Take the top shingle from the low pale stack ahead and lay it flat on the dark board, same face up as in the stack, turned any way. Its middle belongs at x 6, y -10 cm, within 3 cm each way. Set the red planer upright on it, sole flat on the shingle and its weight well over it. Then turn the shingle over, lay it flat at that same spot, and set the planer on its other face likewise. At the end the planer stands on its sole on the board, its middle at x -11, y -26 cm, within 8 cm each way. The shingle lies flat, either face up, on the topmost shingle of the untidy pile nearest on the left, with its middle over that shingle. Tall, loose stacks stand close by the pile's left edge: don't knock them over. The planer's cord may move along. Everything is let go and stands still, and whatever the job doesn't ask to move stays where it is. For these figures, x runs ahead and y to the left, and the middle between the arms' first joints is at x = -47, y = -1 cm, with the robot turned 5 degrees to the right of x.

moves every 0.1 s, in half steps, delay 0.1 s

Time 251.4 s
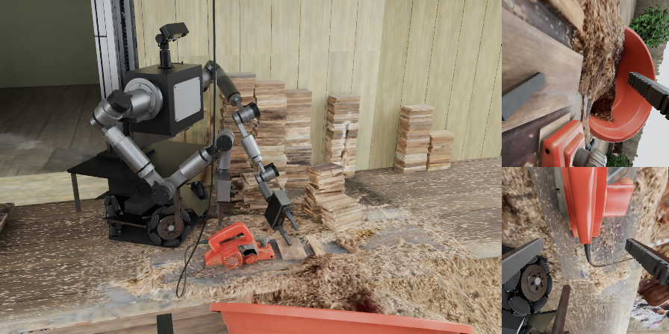C520 R467689636489599499513500401092e423654626 L540720657542546422523411460091e485618736

L495504521
L493504522
L493504528e514492503
L496502523e515494507
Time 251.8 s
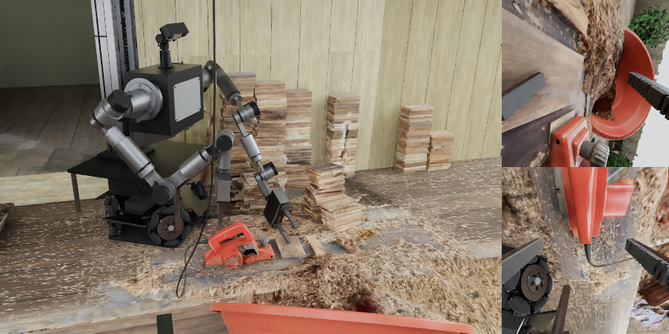C520 R467689636489599499513500401092e423654626 L539720661542546422522411460091e486617736

L498504524
L495504527
L496504523
L496504523
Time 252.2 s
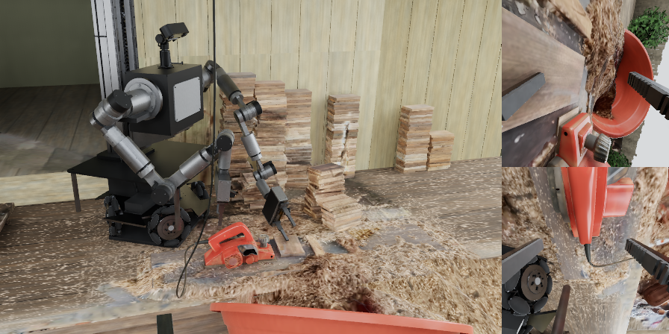C520 R467689636489599499513500401092e423654626 L538720666542546422523411460091e488616736

L494504525
L494506524
L495504521
L496504523
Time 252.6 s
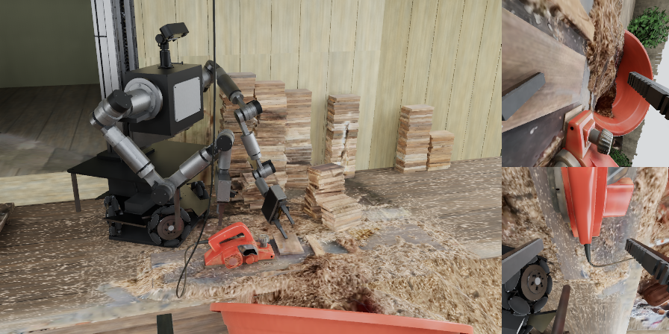C520 R467689636489599499513500401092e423654626 L537720670542545422522411460091e488615736

L495504521
L496504518e513500508
L497504514e514500510
L498506513
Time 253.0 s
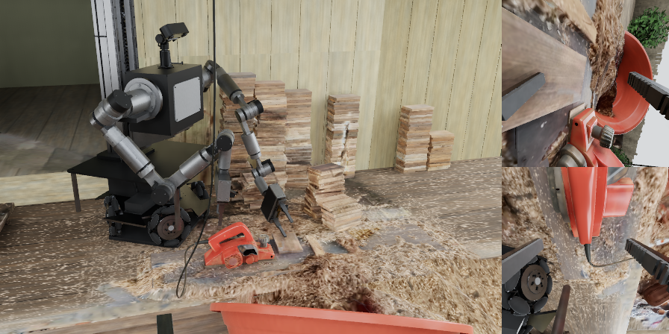C520 R467689636489599499513500401092e423654626 L536720673543546422522411460091e489614737

L497494510
L498482507
L498474507
L498468507
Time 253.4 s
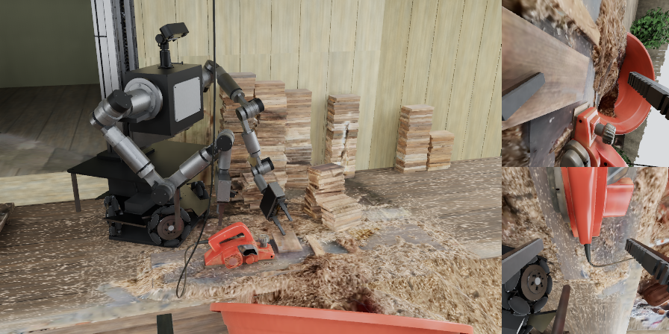C520 R467689636489599499513500401092e423654626 L536718677542548423523412458091e490611736

L501478502
L501492497
hold
hold
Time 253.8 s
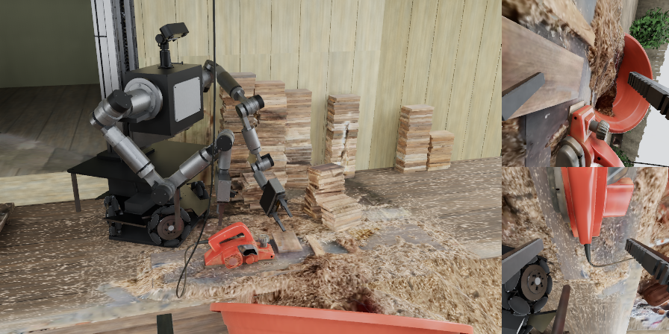C520 R467689636489599499513500401092e423654626 L536716677542547422523412459091e491610736

hold
L498502511497504499500
L494504524497508497500
L493506528497508497500
L494504524497508499500
L494506524497508499500
